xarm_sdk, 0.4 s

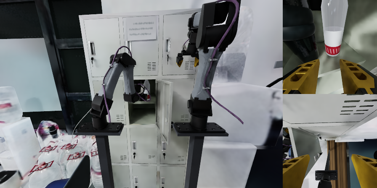R 276 -275 311, 47 -1 -88, -1 -100 0, 93. L 429 37 55, 95 -26 -20, -26 -97 0, 43. Camera -395 7 274, 97 5 -23, 5 -100 -3
right.set_servo_cartesian([276.0, -275.1, 310.8, 179.9, -28.0, -0.8])
right.set_gripper_position(850)
left.set_servo_cartesian([428.8, 37.4, 54.8, -179.1, -78.7, -16.1])
left.set_gripper_position(392)

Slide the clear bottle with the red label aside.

left.set_servo_cartesian([474.1, 11.8, 27.4, -179.7, -74.7, -15.5])
left.set_gripper_position(390)
